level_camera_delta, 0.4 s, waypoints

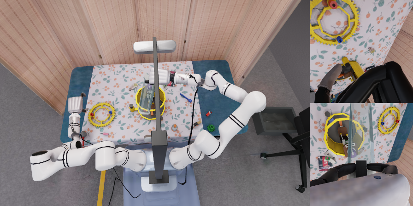R -27 795 556, -35 92 20, -94 -34 -8, 19, tips -7 99 117, -21 115 147, -26 82 95, -39 82 75, -57 86 66. L -460 985 538, 41 75 52, -16 -50 85, 72, tips 21 81 130, 35 148 142, 39 81 90, 54 82 79, 65 87 60. Camera 1245, -1 88 48, 100 2 0

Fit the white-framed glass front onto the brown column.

R521515483528482501488t500500500i500500500 L500500500500500500507t500500500i500500500r500500500
